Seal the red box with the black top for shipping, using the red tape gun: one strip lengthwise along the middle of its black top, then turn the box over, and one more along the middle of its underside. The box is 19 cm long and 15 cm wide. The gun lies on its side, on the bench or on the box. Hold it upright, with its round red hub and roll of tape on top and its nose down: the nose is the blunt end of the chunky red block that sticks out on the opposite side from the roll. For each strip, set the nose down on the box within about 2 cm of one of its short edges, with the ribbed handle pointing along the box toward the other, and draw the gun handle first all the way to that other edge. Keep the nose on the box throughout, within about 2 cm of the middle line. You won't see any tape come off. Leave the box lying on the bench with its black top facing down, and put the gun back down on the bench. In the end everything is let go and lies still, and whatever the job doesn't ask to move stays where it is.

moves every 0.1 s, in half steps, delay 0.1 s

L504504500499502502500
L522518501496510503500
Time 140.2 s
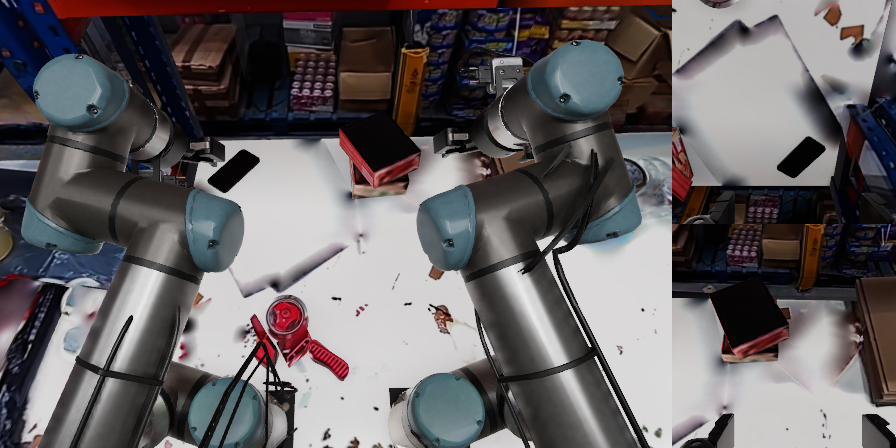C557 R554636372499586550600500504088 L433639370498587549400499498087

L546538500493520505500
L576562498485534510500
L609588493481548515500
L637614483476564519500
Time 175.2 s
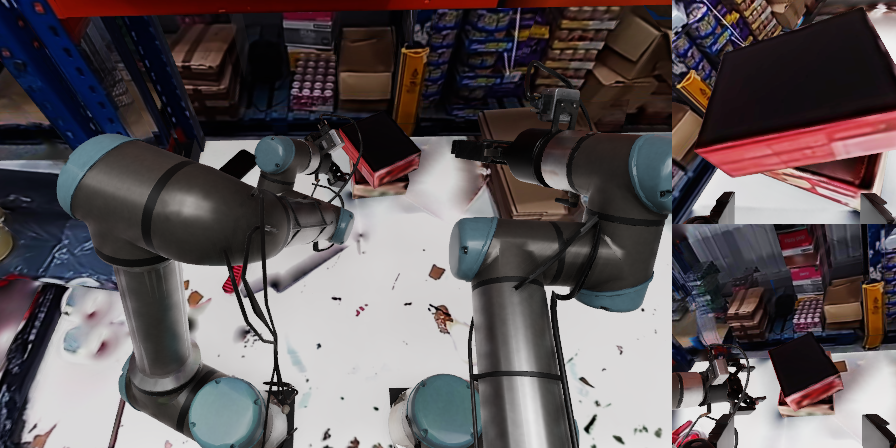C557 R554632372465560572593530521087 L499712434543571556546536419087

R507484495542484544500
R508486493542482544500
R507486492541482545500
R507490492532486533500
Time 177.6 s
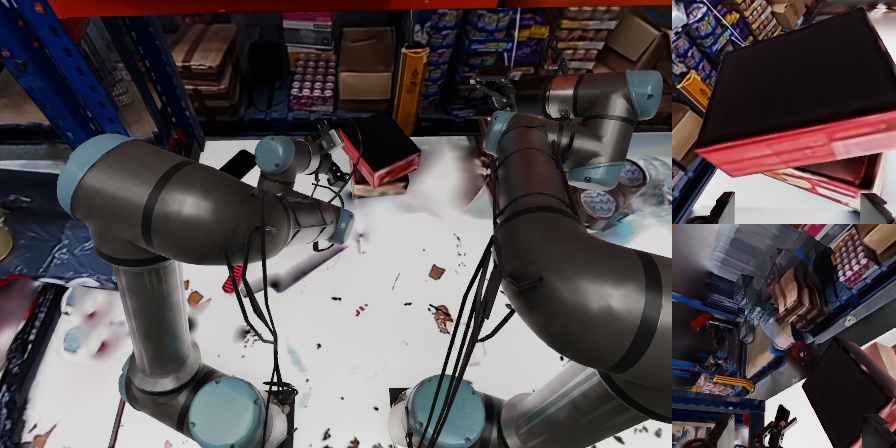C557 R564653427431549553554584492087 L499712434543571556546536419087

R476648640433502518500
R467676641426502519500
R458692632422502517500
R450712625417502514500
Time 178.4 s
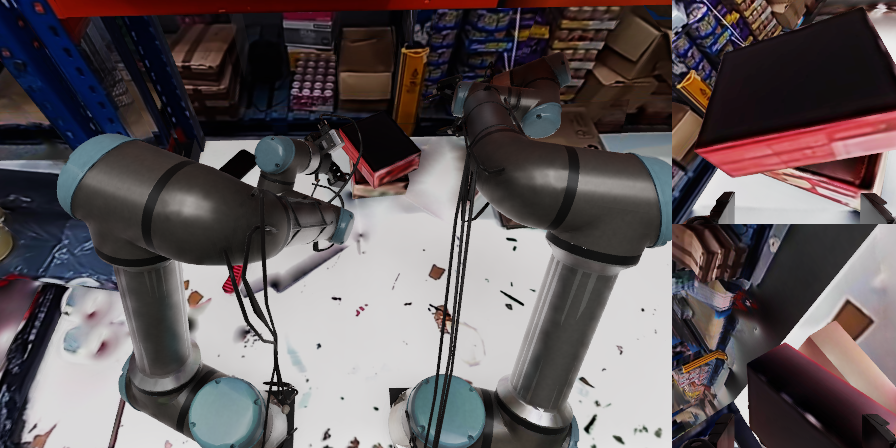C557 R556698460423561518540569440087 L499712434543571556546536419087

R471584528470500502500
R481548515481500501500
R489524508491500500500
R494510503
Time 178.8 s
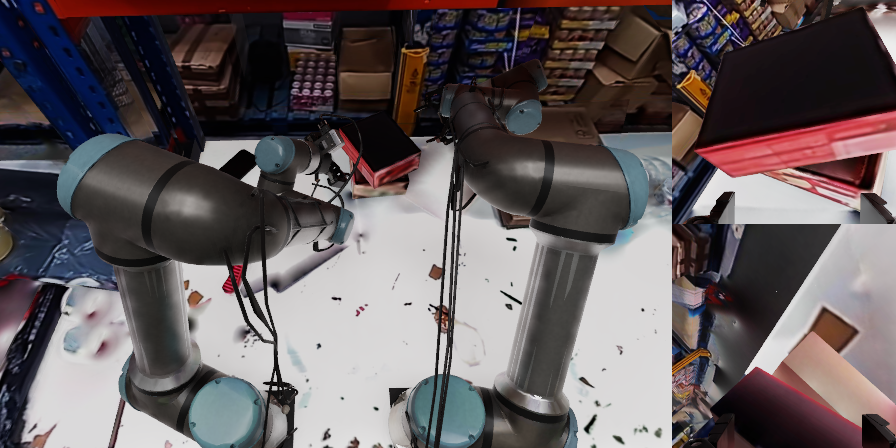C557 R553710464422562509539559429087 L499712434543571556546536419087

R495504502
R496500500
R496498500
hold
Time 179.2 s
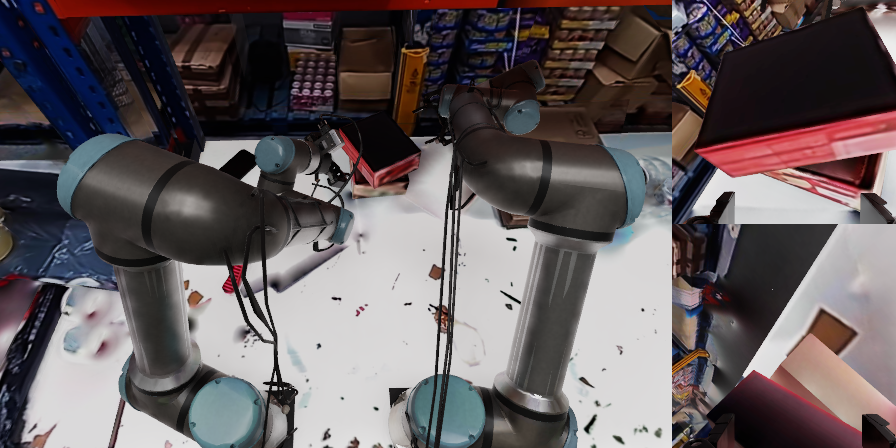C557 R552711464422562508539558429087 L499712434543571556546536419087

hold
hold
hold
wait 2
R493504496500500500460 L506506506500500500460
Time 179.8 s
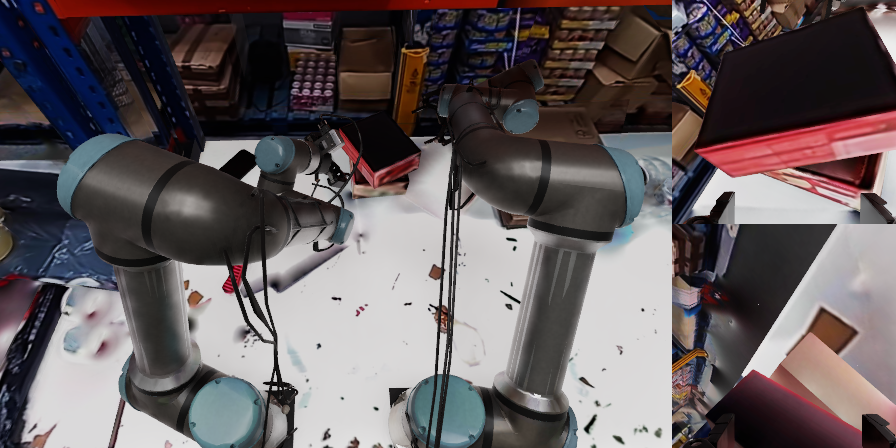C557 R552711464422562508539558429087 L499712434543571556546536419087

R488508493500500500460 L513510509500502500460
R486510492500500500460 L513512509500502500460
R482510490 L518514512
R481510489500500500460 L519514511500500500460
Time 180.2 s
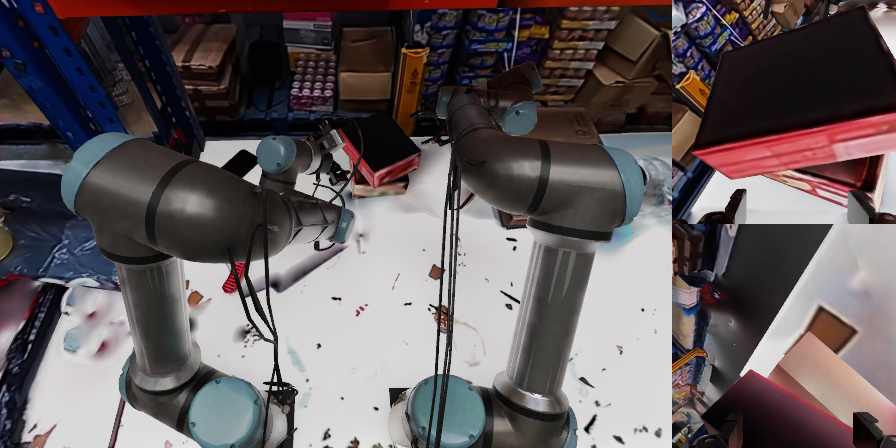C557 R551713464422562508539558429070 L499712435543571555546536419066

R481510489500500500460 L519514511500500500460
R481512489500500500460 L519514511500500500460
R482510490500500500460 L517512511500500500460
R482510490500500500460 L517512511500500500464
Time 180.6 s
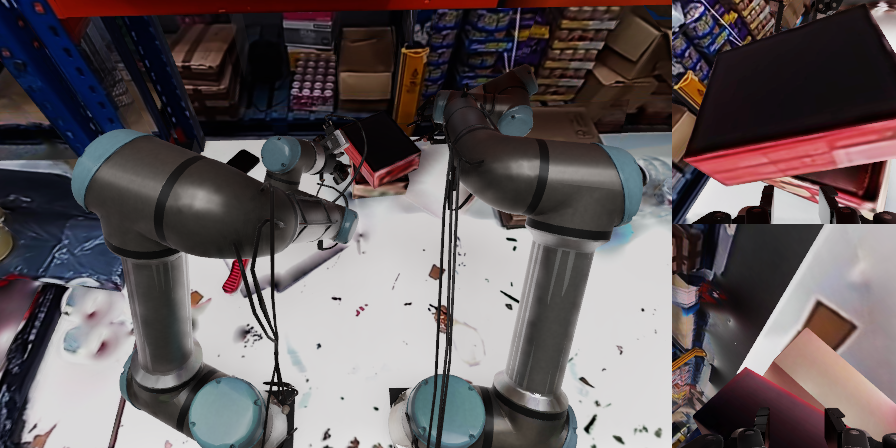C557 R548714463422563508540558429036 L502714436543571555545536418028

R484508491500500500470 L515510510500500500479
R486506492500500500485 L516508509500500500491
R486504492500502500492 L514508508500500500493
R488502493502502501495 L514506508
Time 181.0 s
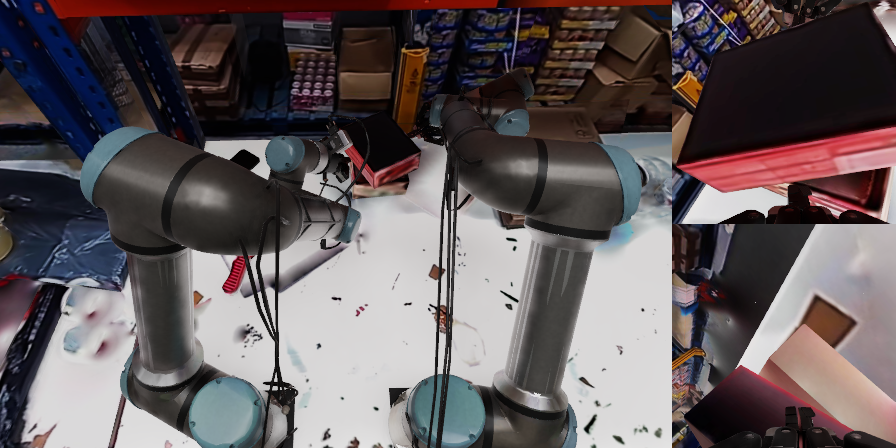C557 R547716461422563507540558429003 L503715438543571555545536418000

R487502495 L512504507
R487500495 L512504507
R490500497 L511502506
R491498495 L509502505
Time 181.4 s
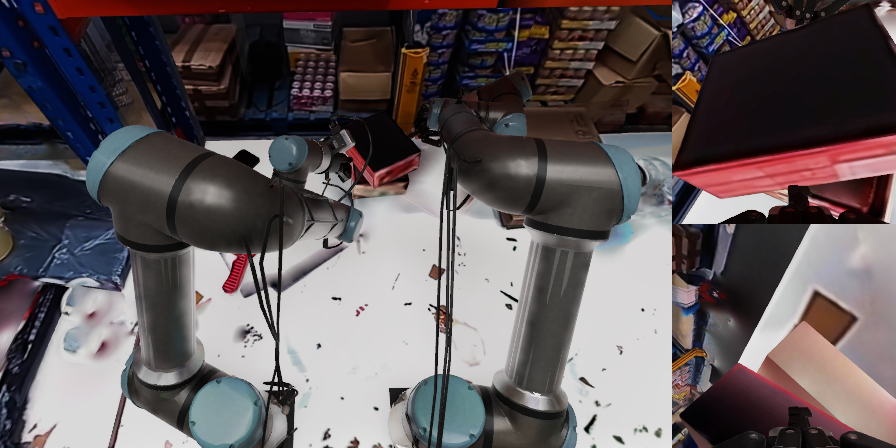C557 R545716461422562508539558429000 L505716438543571555545536418000

R491498495 L509502505
R491498495 L509502505
R491496495 L509502505
R493496496 L507502504
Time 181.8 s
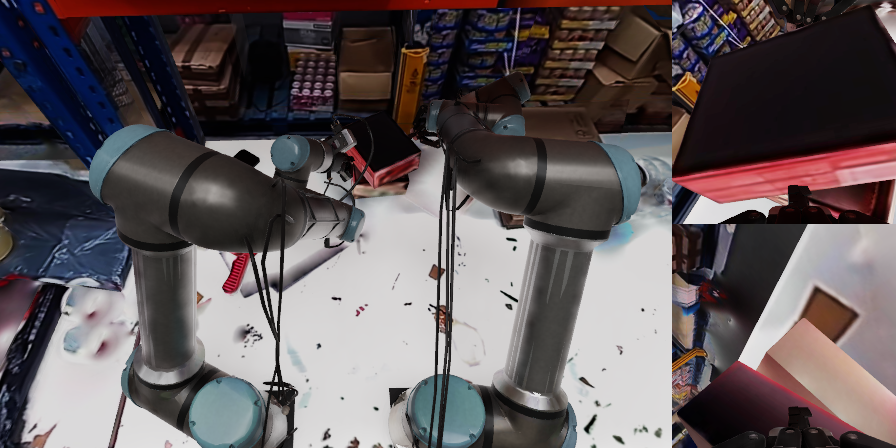C557 R544716460422562508539558429000 L506716439543571555545536418000

R493496496 L507502504
R493496496 L507502504
R493496496 L507502504
R493496496 L507500504
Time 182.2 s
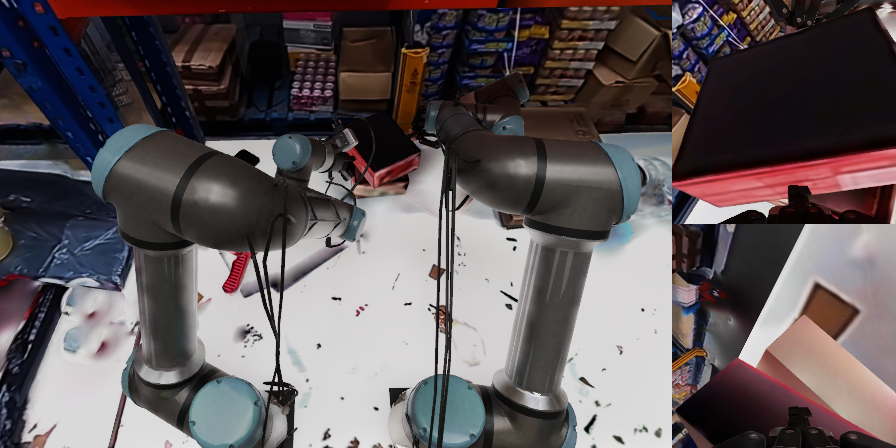C557 R543716460422562508539558429000 L507716440543571555545536418000

R493498496 L507500504
R493498496 L507500504
R493498496 L508500502
R493498496 L508502502
